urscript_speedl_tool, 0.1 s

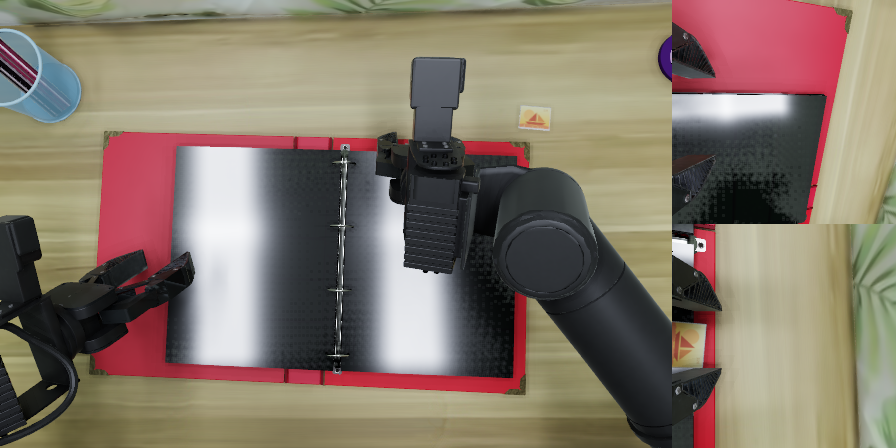R 79 698 142, 2 90 43, 100 -1 -4, 54. L -238 666 -7, 36 83 42, 93 -38 -4, 70. Camera 720, -4 100 6, 100 4 0

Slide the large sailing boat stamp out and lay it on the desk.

speedl(in_tool([-0.014, -0.002, 0.010, 0.00, 0.00, 0.00]), a=5) # right
rq_move(129) # right
speedl(in_tool([0.000, 0.000, 0.000, 0.00, 0.00, 0.00]), a=5) # left
rq_move(89) # left
